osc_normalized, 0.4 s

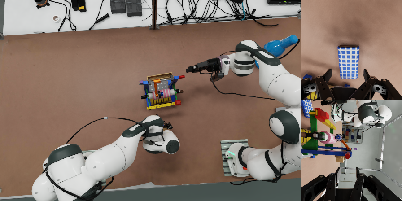R 532 -169 290, -12 99 1, -6 -1 100, 46. L 207 17 75, 23 11 -97, -42 91 1, 88. Camera 237 72 1203, 14 -1 -99, -7 -100 0

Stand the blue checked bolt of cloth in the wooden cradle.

[-0.002, -0.001, 0.004, 0.000, 0.000, 0.000, -0.03, 0.055, 0.022, -0.219, 0.000, 0.000, 0.000, -0.99]
